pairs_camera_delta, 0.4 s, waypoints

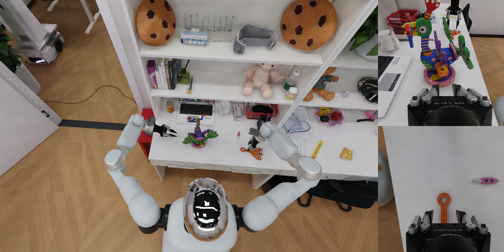R 436 157 1491, -16 44 88, 29 -83 47, 49. L -96 61 1463, 84 28 46, -1 86 -50, 28. Camera 1442, -1 -49 -87

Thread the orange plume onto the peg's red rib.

R: position x=-23 y=+19 z=+49 rotation rx=-0.5 ry=+0.3 rz=-0.2 grip=+1 | L: position x=+0 y=+0 z=+0 grip=+1
